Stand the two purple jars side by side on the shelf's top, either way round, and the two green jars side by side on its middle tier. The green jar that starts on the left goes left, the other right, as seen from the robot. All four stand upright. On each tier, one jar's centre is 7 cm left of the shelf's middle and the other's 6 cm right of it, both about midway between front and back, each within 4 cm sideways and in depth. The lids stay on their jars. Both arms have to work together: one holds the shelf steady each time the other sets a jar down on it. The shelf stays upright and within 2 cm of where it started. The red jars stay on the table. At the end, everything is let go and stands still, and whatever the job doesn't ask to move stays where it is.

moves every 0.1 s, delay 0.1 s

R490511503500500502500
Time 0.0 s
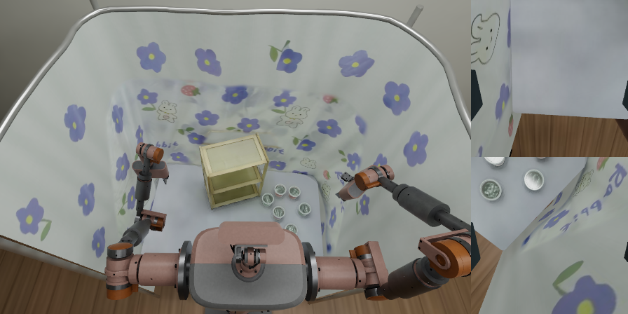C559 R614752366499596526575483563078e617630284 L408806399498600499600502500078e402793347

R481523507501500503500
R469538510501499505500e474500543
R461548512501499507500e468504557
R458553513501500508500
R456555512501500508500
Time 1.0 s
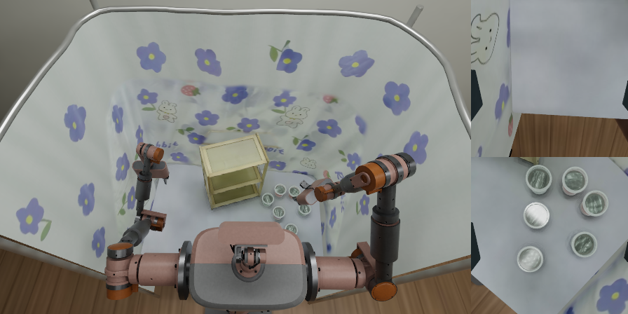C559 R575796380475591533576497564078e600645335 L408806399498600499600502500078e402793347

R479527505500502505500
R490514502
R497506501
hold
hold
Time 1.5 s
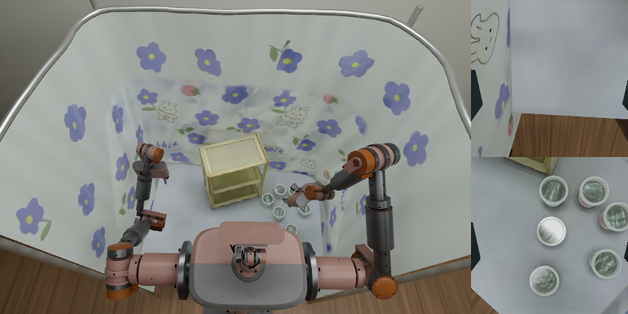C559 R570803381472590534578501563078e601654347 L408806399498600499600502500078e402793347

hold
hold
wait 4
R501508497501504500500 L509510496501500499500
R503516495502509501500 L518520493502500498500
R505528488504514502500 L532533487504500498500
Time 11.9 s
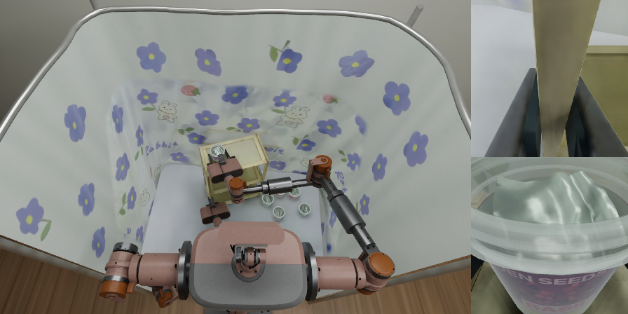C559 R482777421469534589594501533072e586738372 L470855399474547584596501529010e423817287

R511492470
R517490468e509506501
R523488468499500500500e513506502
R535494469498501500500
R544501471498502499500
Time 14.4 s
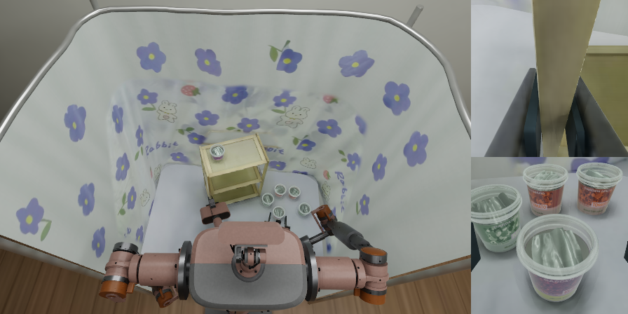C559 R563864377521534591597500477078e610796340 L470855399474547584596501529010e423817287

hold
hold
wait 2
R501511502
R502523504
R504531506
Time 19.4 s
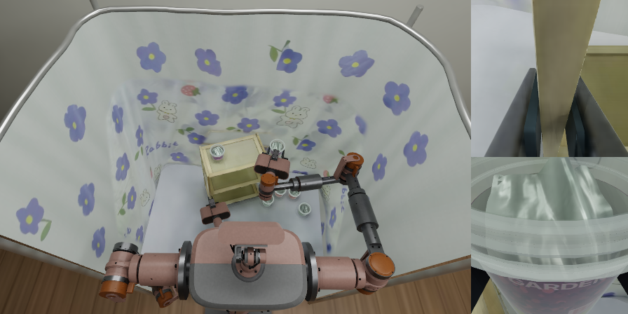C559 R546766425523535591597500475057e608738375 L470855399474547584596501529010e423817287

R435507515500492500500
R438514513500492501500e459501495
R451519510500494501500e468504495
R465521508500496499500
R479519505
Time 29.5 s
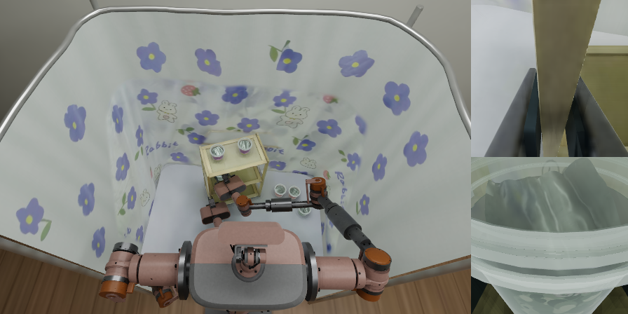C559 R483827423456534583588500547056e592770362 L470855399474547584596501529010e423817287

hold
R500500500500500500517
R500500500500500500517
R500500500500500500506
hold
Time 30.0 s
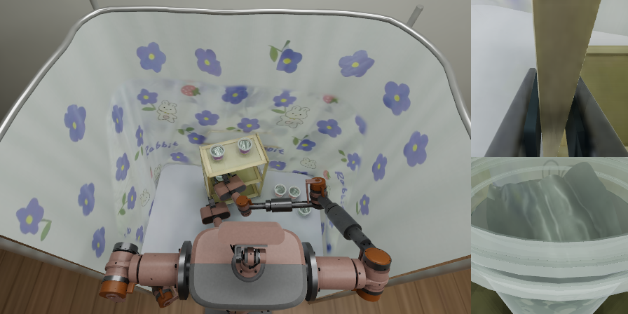C559 R483827423456534583588500547073e593770362 L470855399474547584596501529010e423817287

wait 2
R504499493
R508498486
R512495477
R515494472e521510497
R522491472500502500500e522513495
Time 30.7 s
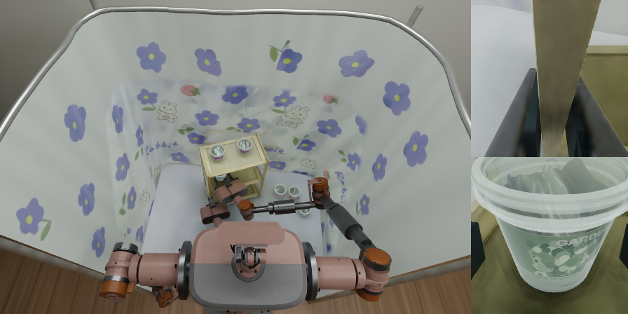C559 R487825415456534583588500547073e597772361 L470855399474547584596501529010e423817287

R529490475499506500500
R544492478498514500500
R556496479498520500500
R562505482498523500500
R563511484498524500500
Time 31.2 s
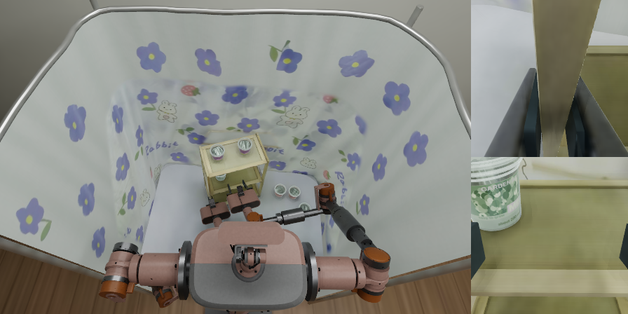C559 R511823404480536591598501521073e604779356 L470855399474547584596501529010e423817287

R563518486498525499506
R562522487498525499506
R562526488499524500500
R561529489499524500500
R561532489499524499500
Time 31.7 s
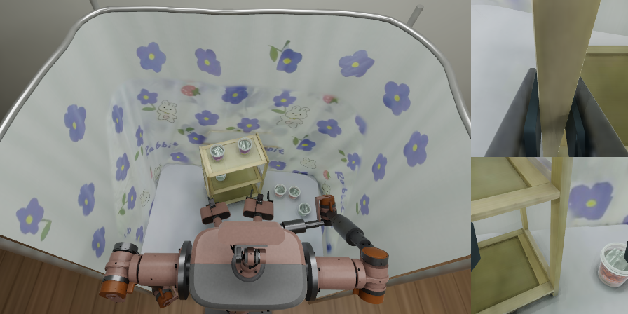C559 R543834398521538590597501477078e606790347 L470855399474547584596501529010e423817287

R560532488500523499500
R559533488500523499500
R559534487500523499500
R559534487501523498500
R558534486501523498500
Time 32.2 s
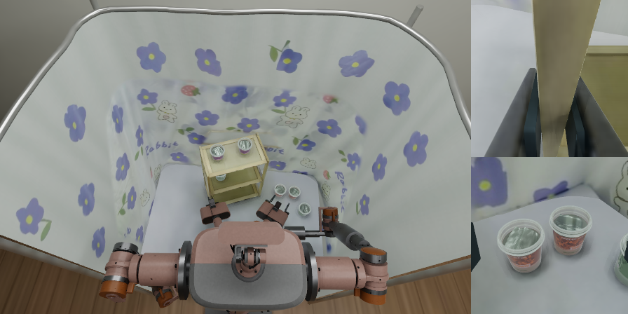C559 R573851392556537574579502439078e609798337 L470855399474547584596501529010e423817287

R554532487500522498500e501507489
R550530488500520498500e500505492
R537522491500514498500
R525515493500510499500
R512507497500505500500
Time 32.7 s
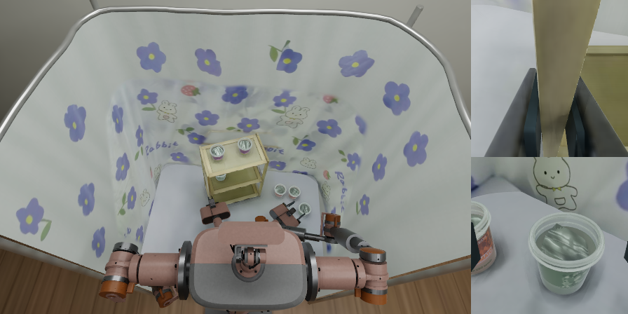C559 R595863386577534554557501418078e610801332 L470855399474547584596501529010e423817287

R504502499
hold
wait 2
R502512501
R505524501
R508531502
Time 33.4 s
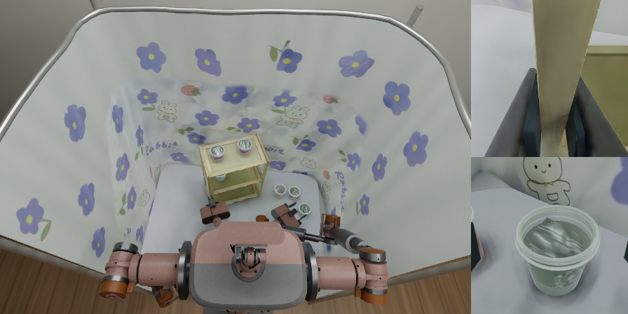C559 R597869386577535553556501417078e608802331 L470855399474547584596501529010e423817287

R510534504
R513528507
R515522509
R515513509
R513506508
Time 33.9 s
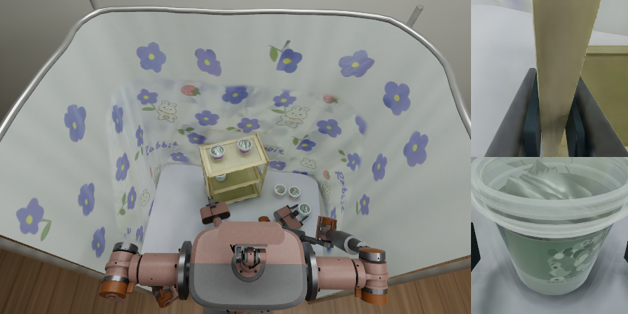C559 R603882390577535553556501417078e605803329 L470855399474547584596501529010e423817287

R510502507
R509501506
R505500504500500499472
R502500501500500499472
R501500500500500500489
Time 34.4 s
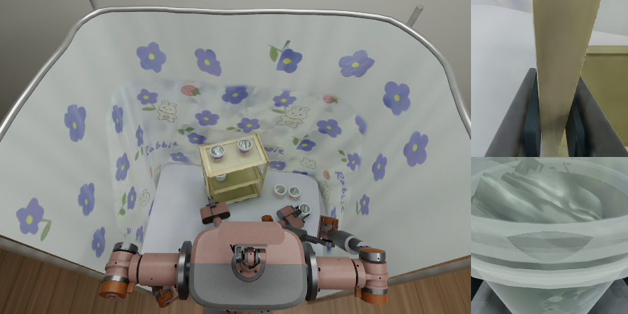C559 R607882391578535552556500417058e607803329 L470855399474547584596501529010e423817287

R500500500500500500493
R500500500500500500494
R500500500500500500494
R500487500500500500504
R500474500
R500464501
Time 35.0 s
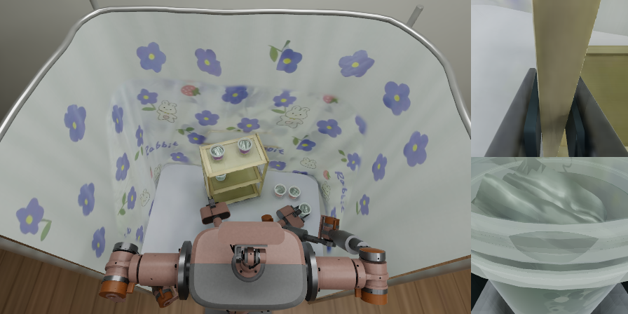C559 R606878391578535552556500417057e609803330 L470855399474547584596501529010e423817287

R501460501
R501476502
R500493502
hold
hold
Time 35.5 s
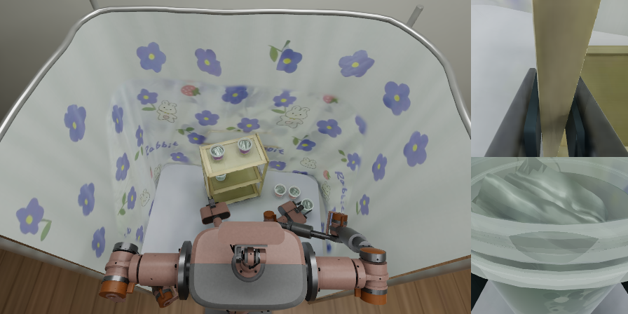C559 R606867392578535552556501417057e616800333 L470855399474547584596501529010e423817287

hold
R489492500500496500500
R478484500500493500500
R462474501500488501500
R452466502501485501500
R446462502501483501500
R444462502501482500500
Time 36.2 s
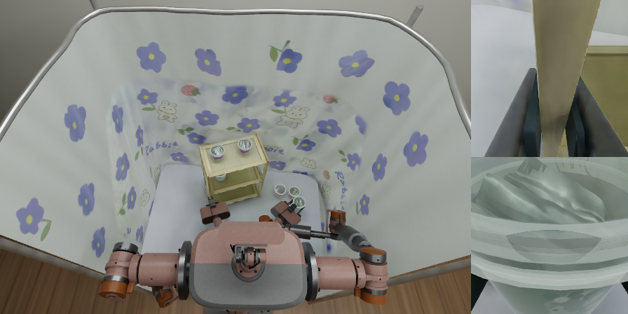C559 R587854392565535568573500431057e615798337 L470855399474547584596501529010e423817287

R443461503501482500500e485485522
R443461503500482501500e483482523
R443461505500482501500
R443462506501482501500
R442463510501482501500
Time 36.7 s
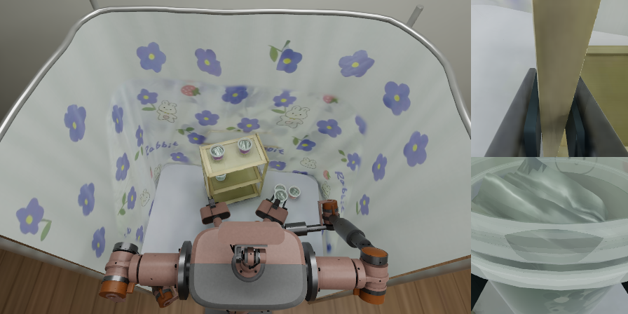C559 R559835395540535585591500458057e608790347 L470855399474547584596501529010e423817287

R442465512501483501500
R443469519501483501500
R444472525500483500500
R450480536500485500500
R455487545501487501500
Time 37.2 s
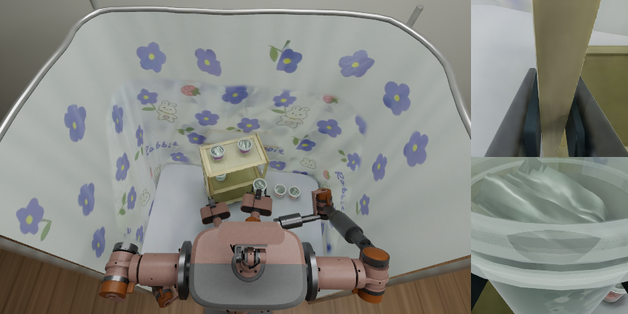C559 R530821406511535593599500488057e600781355 L470855399474547584596501529010e423817287

R464496551501490500500
R470502553500492500500
R480508544500495500500
R487512534500497500500
R493514521
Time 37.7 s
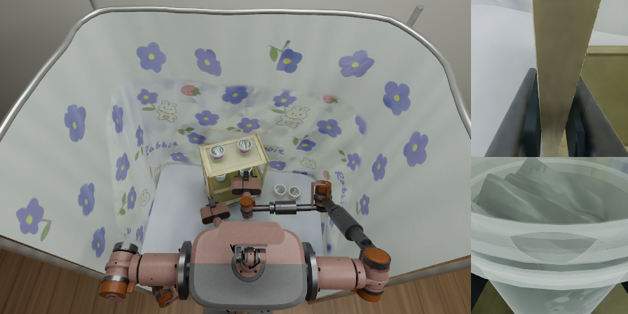C559 R516823429499535594600500501057e596775359 L470855399474547584596501529010e423817287

R496514512
R498511506e499510492
R499509503e501511492
R500506501
R501502500
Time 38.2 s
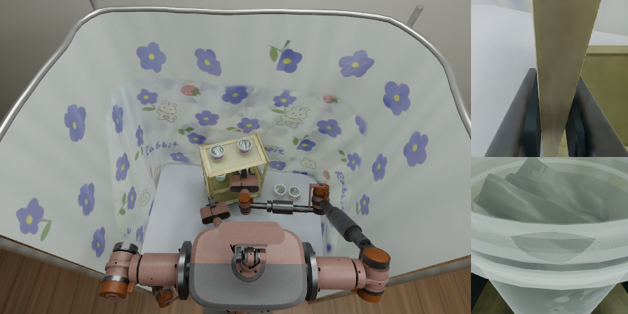C559 R515827433499535594600500501057e595777357 L470855399474547584596501529010e423817287

hold
hold
R500500500500499500516
R500500501500499500516
R500500501500500500506
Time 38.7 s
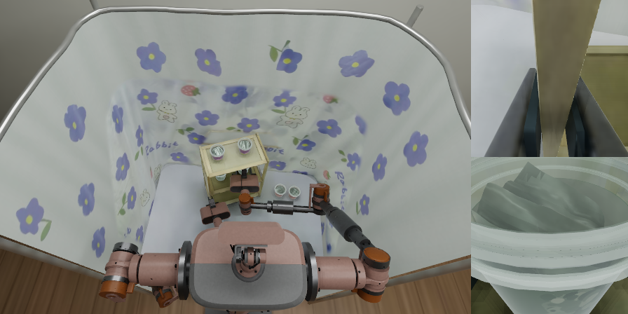C559 R515828433498535594600501502073e595777357 L470855399474547584596501529010e423817287

hold
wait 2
R500500492
R500499485
R500496477 L500500500500500500521
R501494471 L500500501500500500521
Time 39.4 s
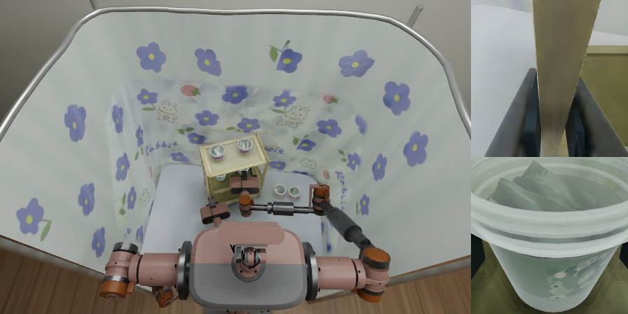C559 R515826428498535594600501502073e595778356 L470856399474547584595498530023e423817287

R500493470 L500499501500501502522
R499494471e504511492 L500499500500501501515
R498492467e503512491 L504500489500501501519
R499492461499499501500 L507499478500502500515
R497492468 L511498468500507500517e485500479
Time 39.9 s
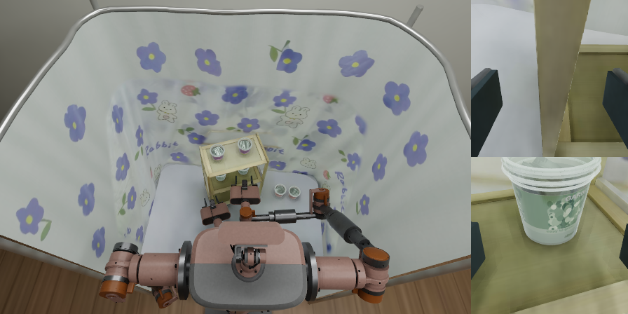C559 R515822411498535594600501502073e596782354 L471855395476547585596500528060e421817285

R497495476501500500500 L512496464500511500513
R499498488 L509497470500511500510
R498500495 L507497478500510500506
Re502507494 L503498489500506501500e494498481
Re502506495 L501499497e503498486
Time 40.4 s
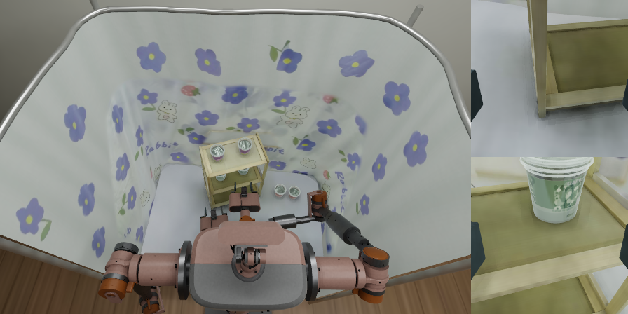C559 R514821405498534594600500502073e595784352 L475854383490547588599500512078e413817277

hold
hold
hold
hold
hold
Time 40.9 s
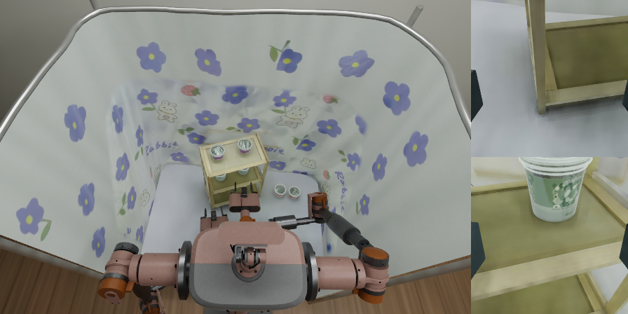C559 R514822405498534594600500502073e596785351 L475854382489547587599500512078e413816274

hold
hold
hold
hold
hold
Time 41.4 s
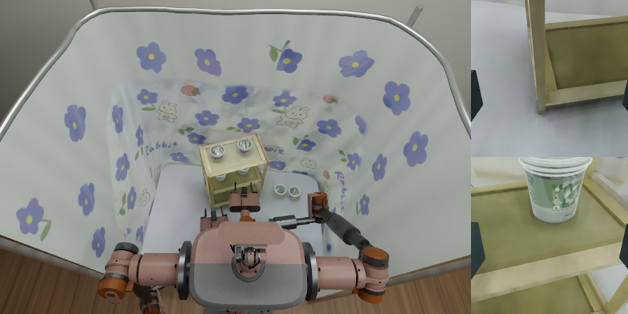C559 R514821405498534594600500502073e596785351 L475854382489547587599500512078e413816274

hold
hold
hold
hold
hold
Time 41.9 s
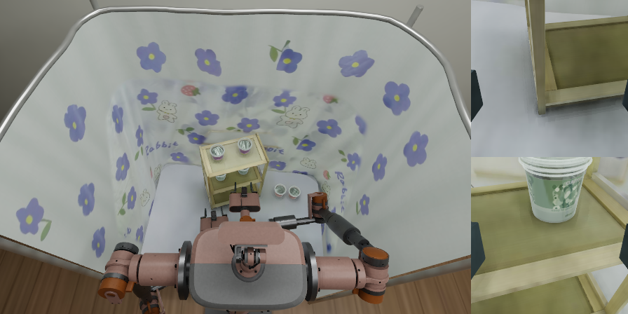C559 R514821405498534594600500502073e596785351 L475854382489547587599500512078e413816274

done
